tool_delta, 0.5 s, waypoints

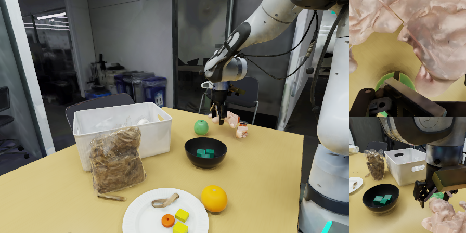R 216 363 904, 1 100 0, 21 0 -98, 88. Camera 451, 0 35 94, 100 0 0

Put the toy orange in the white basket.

R501503496500499500500
